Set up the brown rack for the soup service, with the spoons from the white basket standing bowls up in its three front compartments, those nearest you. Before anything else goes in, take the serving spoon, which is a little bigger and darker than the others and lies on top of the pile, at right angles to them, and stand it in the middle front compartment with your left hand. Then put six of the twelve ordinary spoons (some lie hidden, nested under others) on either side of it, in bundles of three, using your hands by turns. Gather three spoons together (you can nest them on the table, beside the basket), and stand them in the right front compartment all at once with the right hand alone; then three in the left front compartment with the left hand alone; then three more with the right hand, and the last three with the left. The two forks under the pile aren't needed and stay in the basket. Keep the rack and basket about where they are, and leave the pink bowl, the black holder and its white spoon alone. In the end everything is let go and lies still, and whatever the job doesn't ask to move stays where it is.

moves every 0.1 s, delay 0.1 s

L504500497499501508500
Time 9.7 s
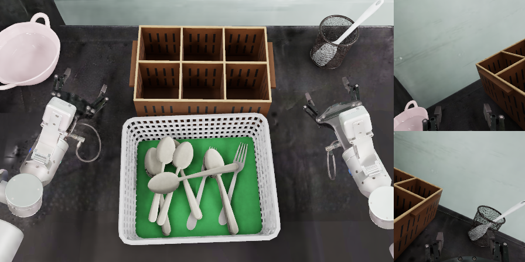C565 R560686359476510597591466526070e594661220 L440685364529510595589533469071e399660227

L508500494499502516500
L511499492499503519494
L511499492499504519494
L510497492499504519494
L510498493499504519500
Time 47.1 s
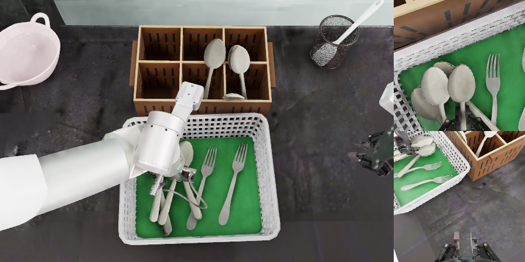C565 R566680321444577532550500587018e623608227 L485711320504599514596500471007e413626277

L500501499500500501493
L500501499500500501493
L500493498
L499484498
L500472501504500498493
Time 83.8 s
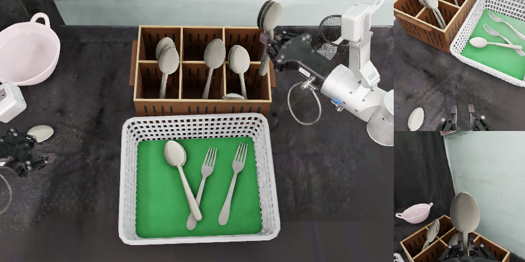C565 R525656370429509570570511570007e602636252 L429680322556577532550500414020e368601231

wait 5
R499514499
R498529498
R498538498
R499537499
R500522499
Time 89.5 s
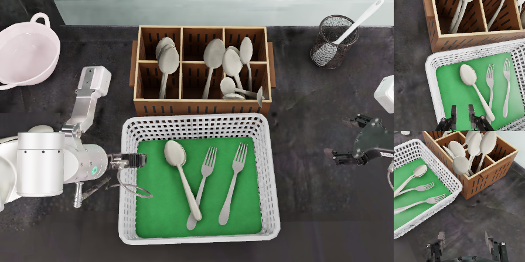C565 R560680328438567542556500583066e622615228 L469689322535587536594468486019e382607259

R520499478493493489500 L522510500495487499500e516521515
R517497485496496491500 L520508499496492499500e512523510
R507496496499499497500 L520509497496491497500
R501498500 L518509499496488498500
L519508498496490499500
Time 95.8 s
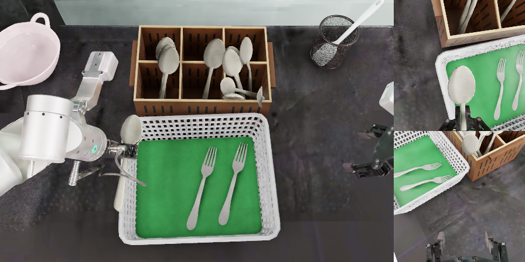C565 R566680322444576532550500587066e623611226 L462688324525594523596479481007e385624258

L461506508500517505493
L476504505500509503493
L477506503499509502493e495492498
L471509504499516502493e494482500
L474506504499509503493
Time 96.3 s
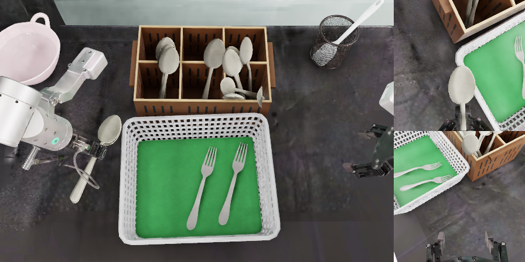C565 R566680322444576532550500587066e623611226 L446692327525596515587484453007e382620255

L474505504499510503493
L469508505499516502493e497475504
L473505505500511502493
L470506504500513502493
L466508505500516502493
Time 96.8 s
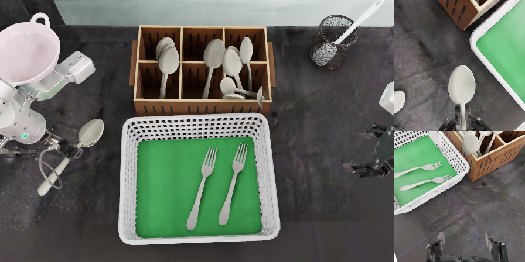C565 R566680322444576532550500587066e623611226 L436695328526596509576486437007e381612257

L474505505500509503493
L476504505500510502493e504485507
L472507505499517501493e506486510
L473505506500510502493
L476505506500510501493
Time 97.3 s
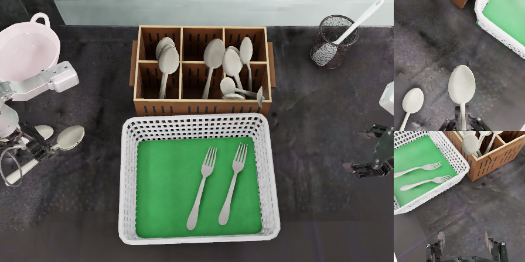C565 R566680322444576532550500587066e623611226 L421699330524597502558487420007e382605260

L471508505500517500493
L476506504500510501493
L479505504500508501493
L478506504500512500493
L476507504499511501493
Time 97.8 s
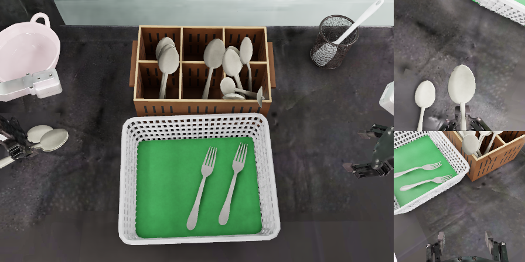C565 R566680322444576532550500587066e623611226 L409702332525597496537486408007e385605262

L486505502499506501493
L490504502500505500493
L488504501500506500493
L487505501499506500493
L490504501499505500493
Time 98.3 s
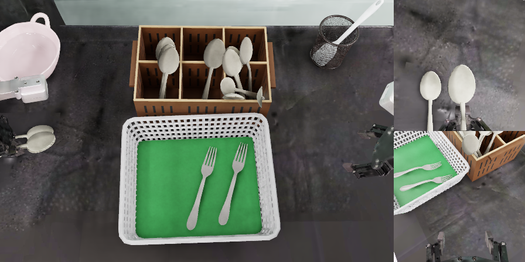C565 R566680322444576532550500587066e623611226 L404703333525597492527485405007e387607265

L491503501500504500493e506497507
L492503501500504500493e506496506
L490501503500504502493
L492501502500503501493
L494502501
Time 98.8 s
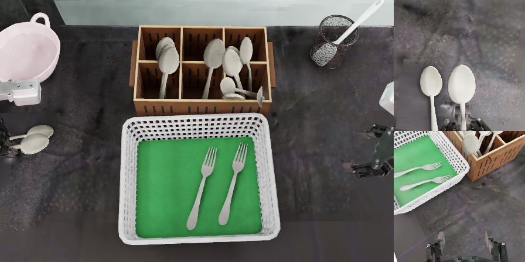C565 R566680322444576532550500587066e623611226 L400705333524597490520485403007e390607268

L496501500
hold
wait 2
L497505513503501502493
L494510524506501504493
L497508517505500503493
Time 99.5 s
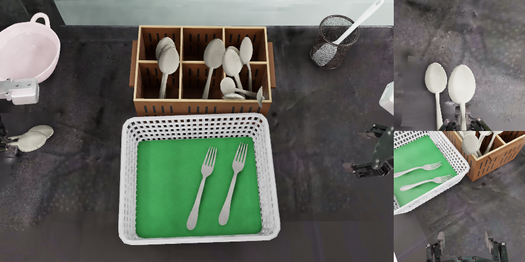C565 R566680322444576532550500587066e623611226 L397707338521598494519489402007e393609270

L498508514504500503493
L496508515505499503493
L498508515505500503493
L498505509503500502493
L500506505
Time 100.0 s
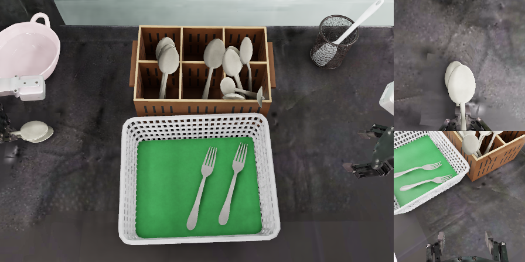C565 R566680322444576532550500587066e623611226 L396710344517599500519497402007e397612272

L499508504
L500509504
L501508503
L501505502
L501505501
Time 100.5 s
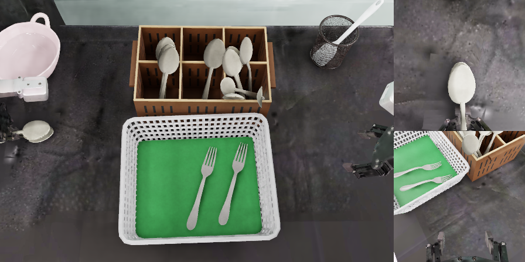C565 R566680322444576532550500587066e623611226 L396714346516599501519498402007e401616274

L501506500
L501506500
L501503501500500499514e506502503
L501500501500500499511
L498501499499500502508
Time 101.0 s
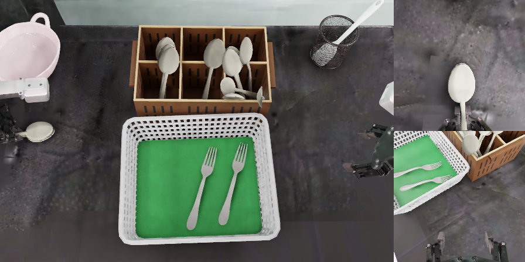C565 R566680322444576532550500587066e623611226 L396716346518598501520498402013e403618275

hold
hold
L501499501
hold
hold
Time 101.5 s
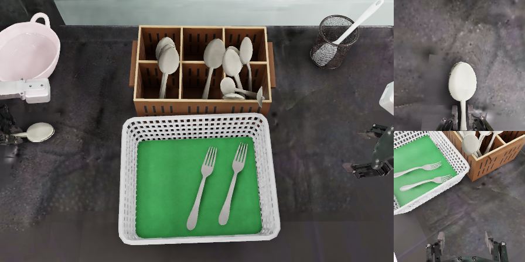C565 R566680322444576532550500587066e623611226 L396716346517599500520497402017e404617276

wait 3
L500500500499501508500
L501500500498501516500
L504499500497502518505
L503499500497502518505
L504500501497502518500
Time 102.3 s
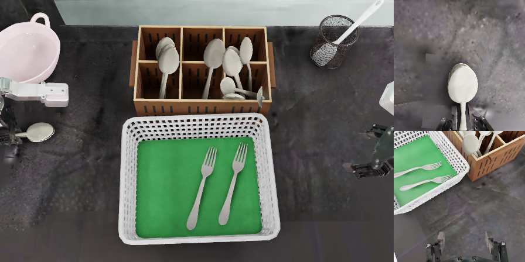C565 R566680322444576532550500587066e623611226 L396716346494600498520499402020e405613277

L503500501497502519500
L503502501498501511500e511508504
L503504500e501509499
L501505497500499498478
L499502497500500500478
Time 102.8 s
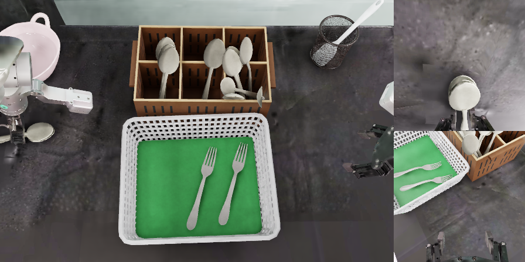C565 R566680322444576532550500587066e623611226 L397717346475597495518500402011e411614280

L499500499500500500489
L499500500500500500493
L499500500500499500493
L499500500500499500493
L500492500
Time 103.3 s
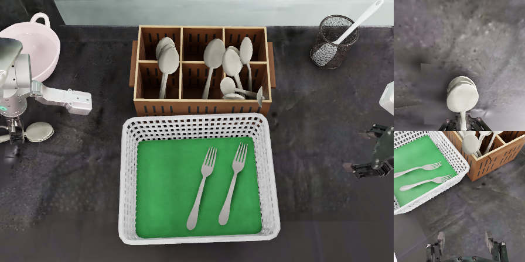C565 R566680322444576532550500587066e623611226 L396716346474597495519500402007e409612279

L501484499
L499473502507495498493
L498468502513490496493
L498463501514488494493
L501462501514488493493
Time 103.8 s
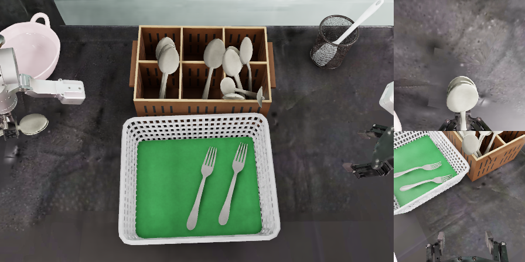C565 R566680322444576532550500587066e623611226 L397704346479598506530512406007e399604275

L501477502509493495493
L500492501503498498493e491500492
hold
hold
hold
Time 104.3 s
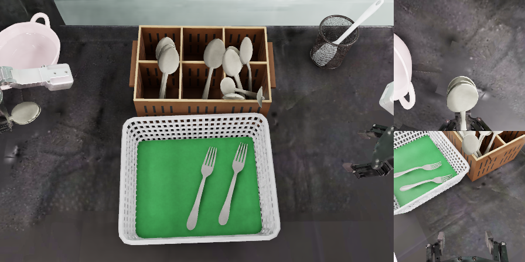C565 R566680322444576532550500587066e623611226 L397698347483598512537518409008e391600269

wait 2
L513490504505495498493
L527479510511489496493
L535473514513488494493
L535472514513488493493
L535474513513488492493
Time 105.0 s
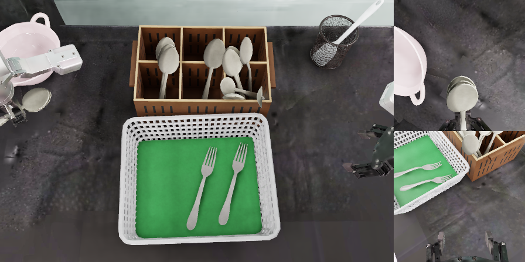C565 R566680322444576532550500587066e623611226 L409689351486596526554529421008e388602266

L535475512512488492493
L534476512512488491493
L535476512512488491493
L535477511511488490493
L535475513512490491493
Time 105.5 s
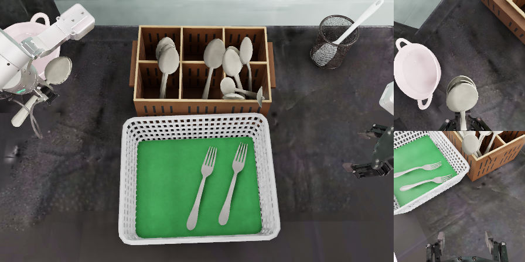C565 R566680322444576532550500587066e623611226 L426676357493590543576533444007e387610264

L534474513512490490493
L536476511511489489493
L537477512511489488493e508502507
L538478513511490488493e507494509
L532479514511491491493
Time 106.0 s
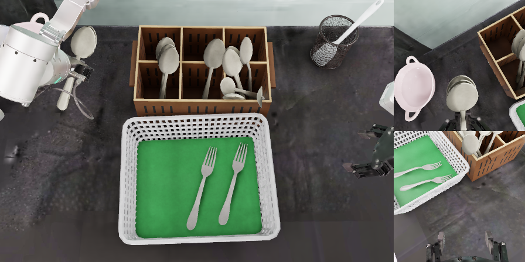C565 R566680322444576532550500587066e623611226 L443664363499580560591525468007e390616266

L535485513510492490493
L526493508506495492493
L525498507506495492493
L526498510507493491493
L528500508506495492493
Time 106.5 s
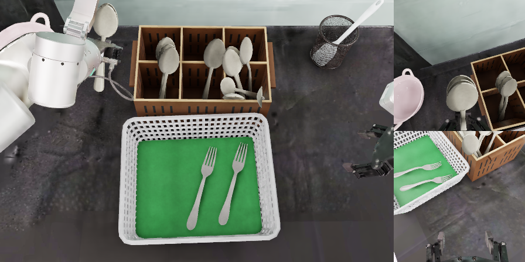C565 R566680322444576532550500587066e623611226 L456660368502572570597514482007e395618269

L515499505503497496493
L511500504503498496493
L512499506504497495493
L513501504503497496493
L510499504502498497493
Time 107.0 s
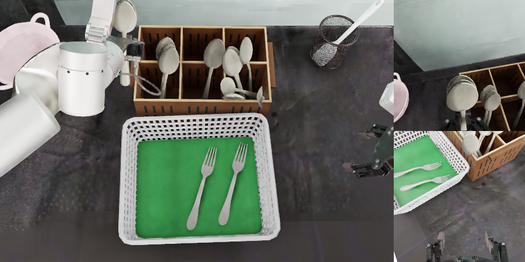C565 R566680322444576532550500587066e623611226 L464660370505566575599506488008e399621271

L508499504502498497493
L507499504502498497493
L507500503502498497493
L506499504502498497493
L506499504502498498493
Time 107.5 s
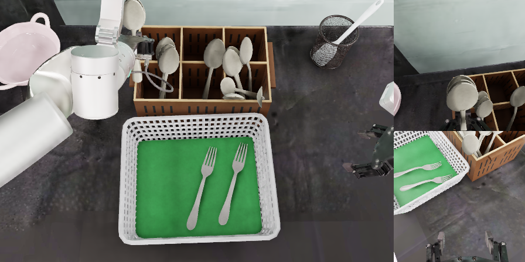C565 R566680322444576532550500587066e623611226 L469660371506563577600501491008e402623272

L504499503
hold
hold
hold
L503506496502504501493
L507512490503509502493
